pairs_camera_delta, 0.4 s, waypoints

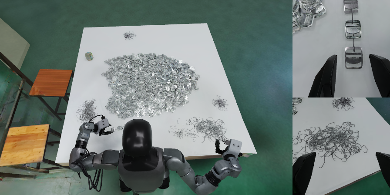R 421 243 861, 24 -40 89, 95 30 -12, 82. L -229 202 1043, 67 17 72, 30 83 -48, 43. Camera 1038, 0 -49 -87

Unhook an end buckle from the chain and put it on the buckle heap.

R: position x=+0 y=+0 z=+0 | L: position x=+2 y=+13 z=+16 rotation rx=-0.5 ry=+0.2 rz=-0.1 grip=+1
